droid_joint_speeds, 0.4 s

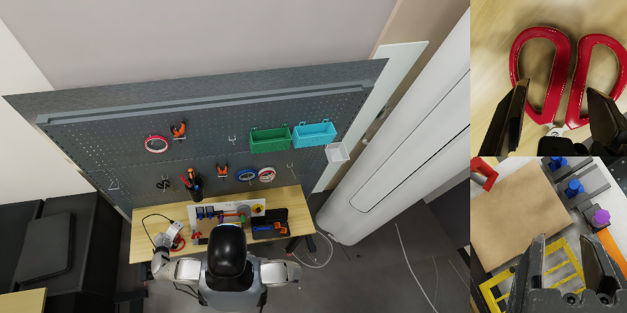R joints -19 -30 77 -6 -18 8 -35, 201 44 171, 71 69 -10, 53 -44 72, 28. L joints -12 46 -14 35 10 19 -47, 198 310 14, 19 -9 -98, -68 -73 -6, 48. Camera -149 -17 1328, 57 2 -82, 4 -100 0

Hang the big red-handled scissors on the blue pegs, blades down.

[0.32, -0.40, -0.14, 0.29, 1.47, -1.22, 0.50, 0.66, 0.00, 0.00, 0.00, 0.00, 0.00, 0.00, 0.00, 0.42]
